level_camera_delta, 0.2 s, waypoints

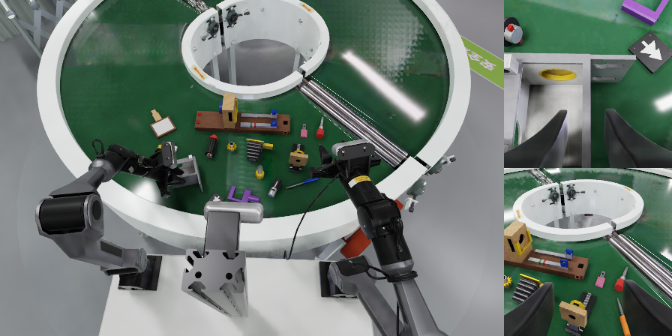R 203 627 391, -19 35 92, 98 -2 21, 53. L -221 857 425, 60 79 15, 27 -2 -96, 29. Camera 921, 1 88 47, 100 -1 0

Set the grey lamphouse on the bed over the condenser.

R499499501500500500501 L500500500501501501471
